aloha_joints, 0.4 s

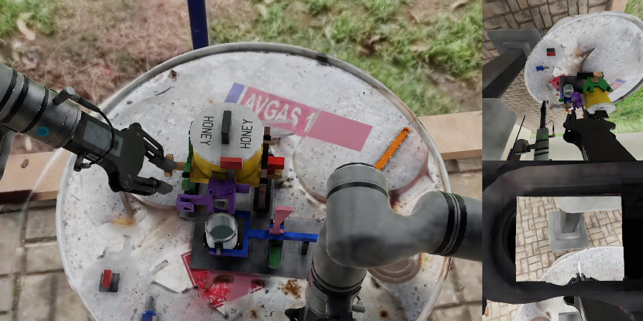R joints 70 95 -127 -100 -100 -99 91, 212 -60 38, -12 2 -99, 10 100 1, 5. L joints -54 -59 119 58 49 87 76, 374 145 190, -3 -70 -71, 100 -4 0, 27. Camera 12 29 846, 51 2 -86, 4 -100 0
[-0.935, -1.025, 2.074, 1.012, 0.857, 1.514, 1.329, 0.40, 1.225, 1.657, -2.208, -1.744, -1.741, -1.736, 1.593, 0.08]

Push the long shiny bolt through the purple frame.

[-0.935, -1.025, 2.074, 1.012, 0.857, 1.514, 1.329, 0.42, 1.410, 1.485, -1.952, -1.724, -1.472, -1.912, 1.862, 0.00]
